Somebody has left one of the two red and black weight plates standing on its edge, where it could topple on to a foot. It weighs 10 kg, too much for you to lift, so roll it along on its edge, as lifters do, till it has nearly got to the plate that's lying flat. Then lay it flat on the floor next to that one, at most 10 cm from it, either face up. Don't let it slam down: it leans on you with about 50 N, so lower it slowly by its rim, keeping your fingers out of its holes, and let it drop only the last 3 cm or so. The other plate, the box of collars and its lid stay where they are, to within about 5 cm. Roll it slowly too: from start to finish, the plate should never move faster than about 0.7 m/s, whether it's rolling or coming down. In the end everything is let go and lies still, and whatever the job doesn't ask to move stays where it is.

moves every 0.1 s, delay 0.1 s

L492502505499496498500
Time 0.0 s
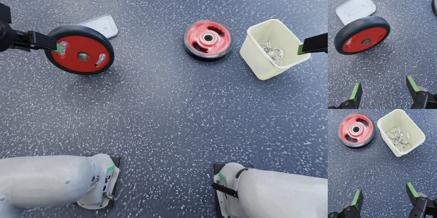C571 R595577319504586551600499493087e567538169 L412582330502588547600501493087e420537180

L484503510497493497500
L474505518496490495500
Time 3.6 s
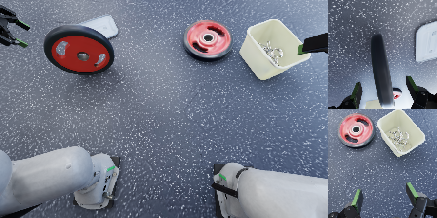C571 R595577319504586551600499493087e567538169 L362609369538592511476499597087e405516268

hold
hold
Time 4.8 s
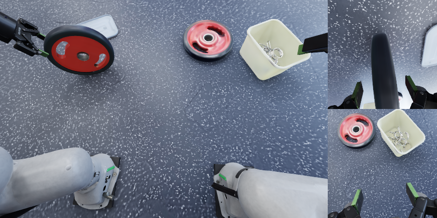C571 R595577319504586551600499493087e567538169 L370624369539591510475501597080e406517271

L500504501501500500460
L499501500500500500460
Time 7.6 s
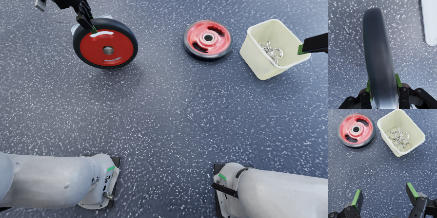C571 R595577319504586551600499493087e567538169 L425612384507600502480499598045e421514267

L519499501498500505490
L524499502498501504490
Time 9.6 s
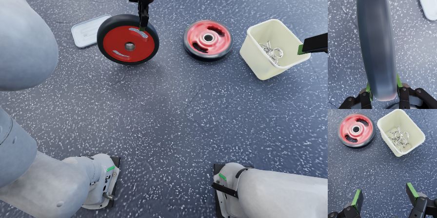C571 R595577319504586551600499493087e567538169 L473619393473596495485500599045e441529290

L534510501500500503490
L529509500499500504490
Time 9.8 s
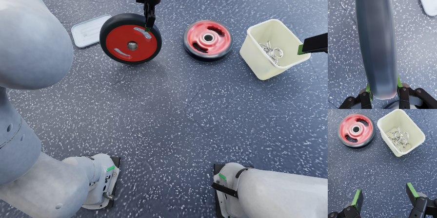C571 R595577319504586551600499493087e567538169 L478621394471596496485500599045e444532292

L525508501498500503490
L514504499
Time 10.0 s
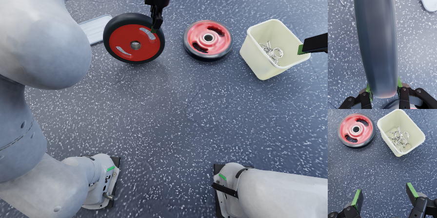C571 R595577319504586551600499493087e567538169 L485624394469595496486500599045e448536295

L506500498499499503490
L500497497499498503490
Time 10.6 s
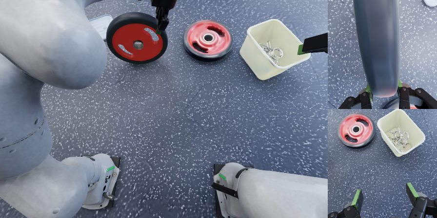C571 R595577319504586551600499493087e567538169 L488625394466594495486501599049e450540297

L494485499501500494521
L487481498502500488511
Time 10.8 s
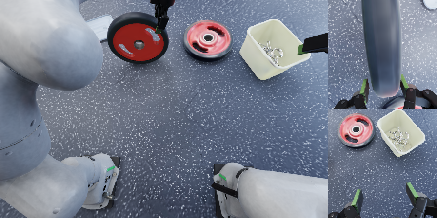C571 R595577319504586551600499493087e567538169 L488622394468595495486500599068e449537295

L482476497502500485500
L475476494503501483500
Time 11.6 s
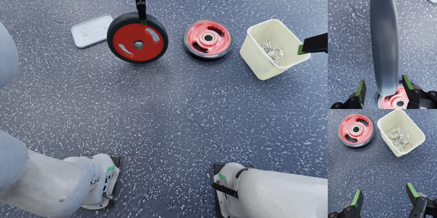C571 R595577319504586551600499493087e567538169 L475610392497600499486501599074e434522282

L496499498
hold
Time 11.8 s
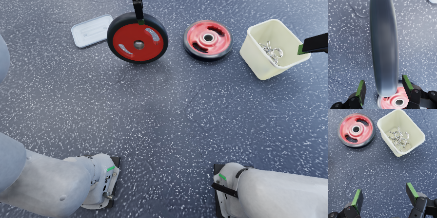C571 R595577319504586551600499493087e567538169 L473609392499600499485501599074e433521281

L501502501
L501502502
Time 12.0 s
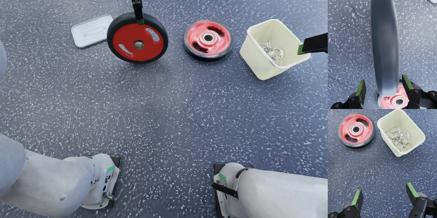C571 R595577319504586551600499493087e567538169 L473609391500600499485501599074e433521281

L501502501
hold
hold
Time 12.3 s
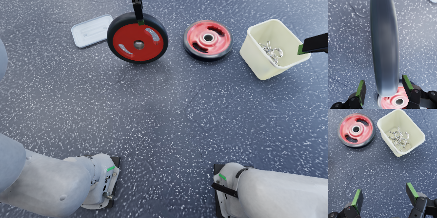C571 R595577319504586551600499493087e567538169 L473609392500600499485501599074e433521281

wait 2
L492498500501501497500
L483497499501501495500
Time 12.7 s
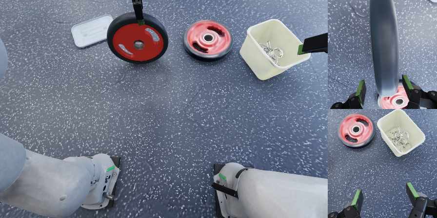C571 R595577319504586551600499493087e567538169 L473609392501600500486500599074e432521280

L470498497501501491500
L466500496501501490500
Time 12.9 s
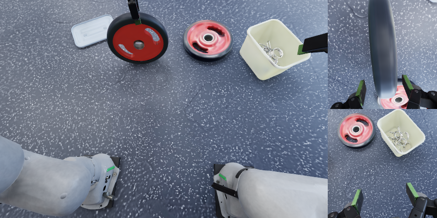C571 R595577319504586551600499493087e567538169 L468609392505600500486500599074e430519279

L474502497501501492500
L476505497501501492500
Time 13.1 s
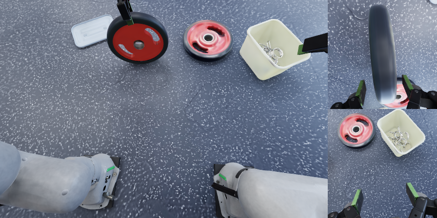C571 R595577319504586551600499493087e567538169 L461609392512599501487501599074e427518276

L476508497502501490500
L474509497502501491500
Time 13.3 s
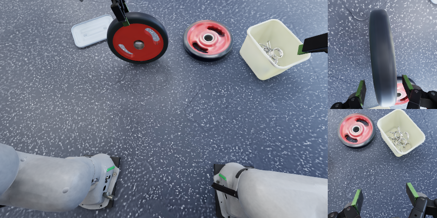C571 R595577319504586551600499493087e567538169 L457610391518598502488501599074e426517275

L476512496501501491500
L481515497501501490500
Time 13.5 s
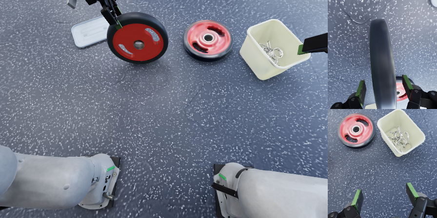C571 R595577319504586551600499493087e567538169 L451612391524597503488500599074e423516274

L478516499501501492500
L481520499502501492500
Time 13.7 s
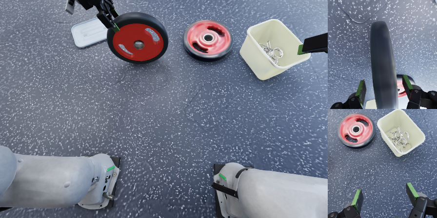C571 R595577319504586551600499493087e567538169 L446616390531595503489501599074e422516274

L487522500502502490500
L484522500501501491500
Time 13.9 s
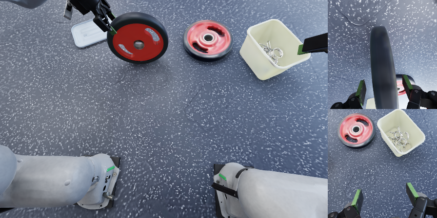C571 R595577319504586551600499493087e567538169 L443619390537593504490500600074e420517275

L487518500501501493500
L497513501501501493500
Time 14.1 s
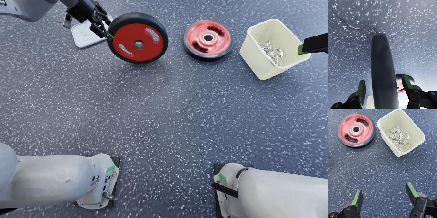C571 R595577319504586551600499493087e567538169 L439625390542591504491500600074e419518277

L498510500500500495460
L497506501500500499460
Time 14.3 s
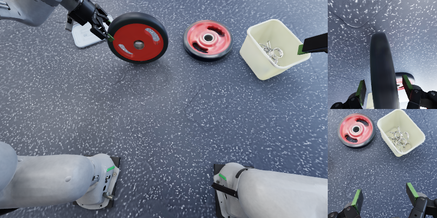C571 R595577319504586551600499493087e567538169 L438627390546589504491500600073e418519278

L503497501500501501460
L501498500500500500460
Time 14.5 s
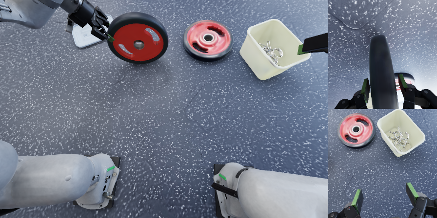C571 R595577319504586551600499493087e567538169 L438628390547588504491500600056e418519279

R496501507499501501500 L501498499500500500460
R492502513497502502500 L503496500500499499460
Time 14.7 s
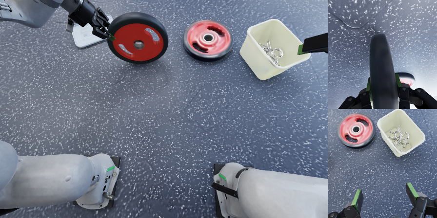C571 R595577319504586550600500492087e567537170 L438628390547588504492500600045e418519279

R485503524495504503500 L508494500500499499460
R482503530494505504500 L513491501500499499460
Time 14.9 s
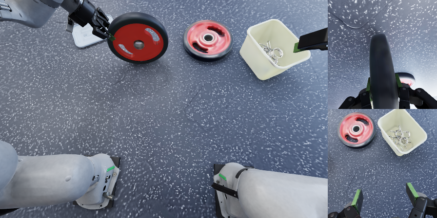C571 R593578322504588548600501490087e568534173 L438628390547588504492500600045e418519279

R487502521496503503500 L513491501
R488502520496503504500 L517490501
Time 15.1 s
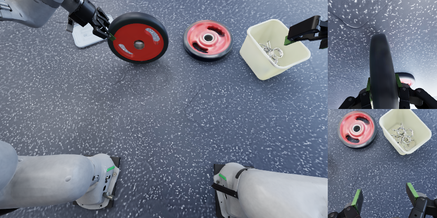C571 R589579328503590544599503487087e569528180 L439627390547588504491500600045e418519279

R485502522495505505500 L517490501500500498490
R478505531493505505500 L518490501
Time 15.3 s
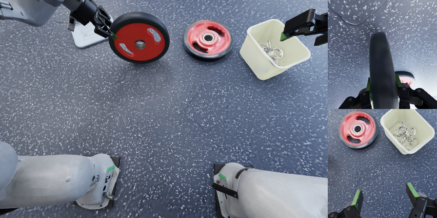C571 R587580331502591542599506484087e569524185 L442626390547588504491500600045e419519278

R486503523495503503500 L514492501
R488502519496504503500 L516492501500500498490
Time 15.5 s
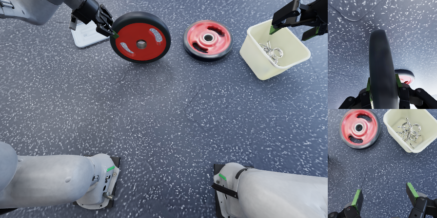C571 R583581338500593537598508481087e570519193 L444624391547588504491500600045e419518278

R484503520494506505500 L517492501
R478506531492506505500 L519491501500500498490
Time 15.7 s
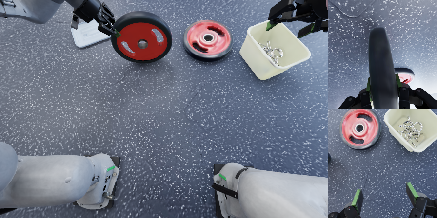C571 R581582341499594535597510477087e570516199 L447623391548588504491500600045e420518278

R487503524494503504500 L515493501
R487501519495504504500 L515494501
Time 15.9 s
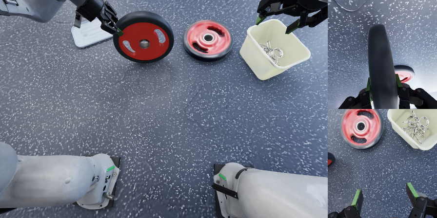C571 R577583347497595530596511473087e570513207 L451622391549587505491500600045e420518278

R483503519494506505500 L514494500500500499490
R477507530491506506500 L517493501
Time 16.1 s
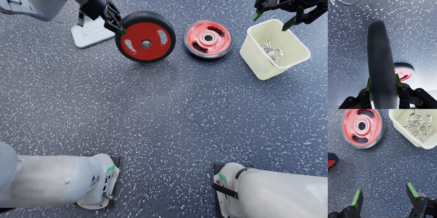C571 R574584350495596527594514469087e571512213 L455620392550586505491500600045e421518277

R486505523494504504500 L511494500
R487501519494504504500 L511494500500500499490
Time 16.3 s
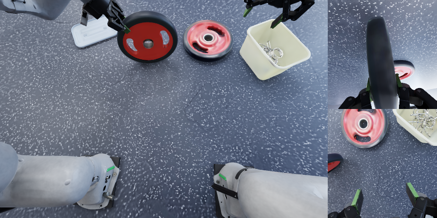C571 R570586357492597521592515464087e571510222 L458619392551586505491500600045e422518277

R482502518493507505500 L520492501
R478507527491507507500 L530489502500500497490
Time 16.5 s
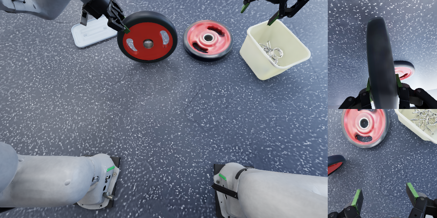C571 R567586359490598518590516460087e571510228 L458619392550586505491500600045e422518277

R480509531491507507500 L537487503500500496490
R479506526490508507500 L534490503500500496490
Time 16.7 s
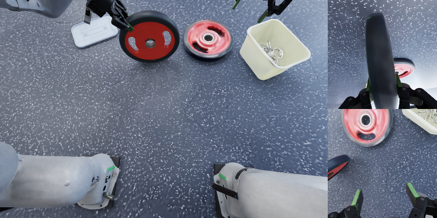C571 R563588365486598512587518454087e572510238 L464617392552585505491499600045e423518277

R480503520491506506500 L523494501
R480505522491506506500 L521495501
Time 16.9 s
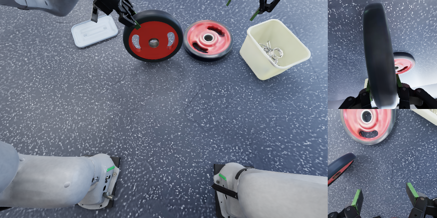C571 R559590370482598506583519448087e572511246 L471615393554584505491499600045e424518278

R480507523490509508500 L524494501499500499490
R483505519492506506500 L520495501
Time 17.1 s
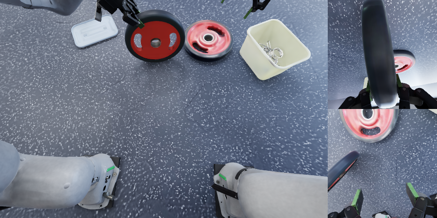C571 R555591374477597501579519442087e572513254 L476615394554584505491499600045e425519278

R483506519491506506500 L523494501500500498490
R479505518489509508500 L527494501500500497490
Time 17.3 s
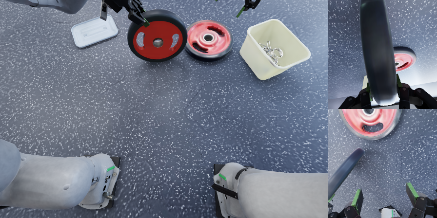C571 R551593379472596496576519437087e573516262 L480614394555584505491500600045e426519279

R475509523487510510500 L537493502500500497490
R477511524487510510500 L541494503500500497490
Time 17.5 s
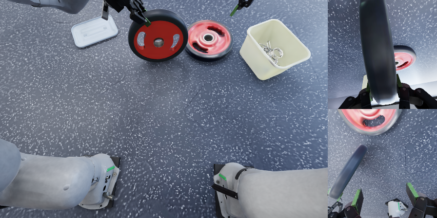C571 R547595382466593490570518430087e573519269 L484613394556583506491499600045e427519280

R478508518487510509500 L531496501
R478505516487510509500 L518498499499501498490
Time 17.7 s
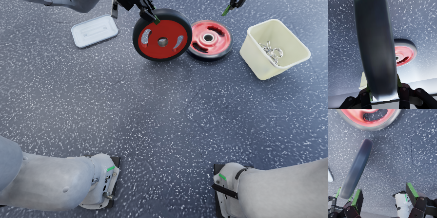C571 R542597387458589484563516424087e573525278 L493612395557582506491499600045e429520281

R479508515487510509500 L508499498
R480509514487510510500 L507499498
